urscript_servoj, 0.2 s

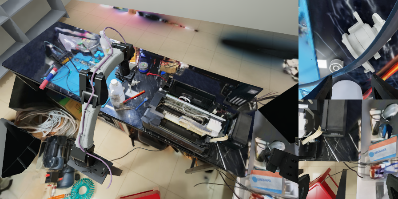R joints -13 75 90 -79 -5 -12, 274 -356 287, 43 0 -90, 1 -100 1, 90. L joints 6 142 131 -81 -1 3, 471 362 64, -2 1 -100, 6 -100 -1, 45. Camera 48 8 783, 45 21 -87, 43 -90 0
servoj([-0.2233, 1.3118, 1.5634, -1.3822, -0.0911, -0.2132]) # right
rq_move(0) # right
servoj([0.1036, 2.4745, 2.2867, -1.4055, -0.0135, 0.0451]) # left
rq_move(126) # left

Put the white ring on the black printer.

servoj([0.1246, 2.5494, 2.3789, -1.4906, -0.0257, 0.1848]) # left
rq_move(147) # left
